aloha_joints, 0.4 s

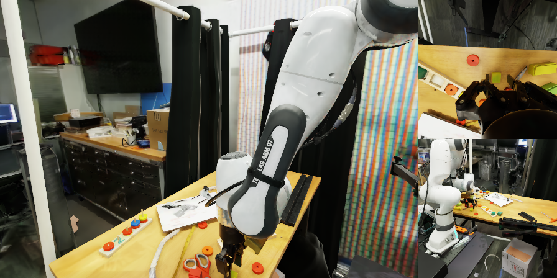R joints 15 18 0 -147 0 165 3, 429 112 36, -1 0 -100, -20 98 0, 52. Camera 118 473 539, 72 -65 -24, -68 -73 -3
[0.255, 0.306, -0.003, -2.568, 0.005, 2.875, 0.049, 0.62]

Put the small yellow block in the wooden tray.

[0.253, 0.370, -0.003, -2.531, 0.008, 2.904, 0.046, 0.63]
